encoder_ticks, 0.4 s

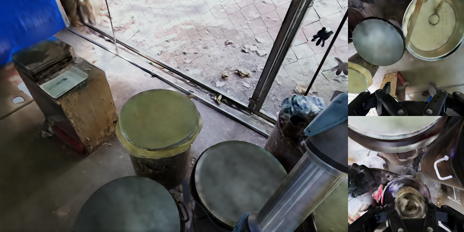R joints 11 -64 101 -127 -90 -45, 243 -804 50, 0 0 -100, 56 83 0, 59. L joints 71 -125 111 -104 -81 -16, 386 294 426, 49 0 -87, 1 100 1, 87. Camera 160 58 895, 54 -38 -75, -58 -82 0
2172,1316,3194,609,1024,1536,59,2860,623,3308,868,1130,1867,87

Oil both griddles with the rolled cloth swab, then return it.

2173,1321,3196,605,1022,1537,88,2860,623,3308,868,1130,1867,88
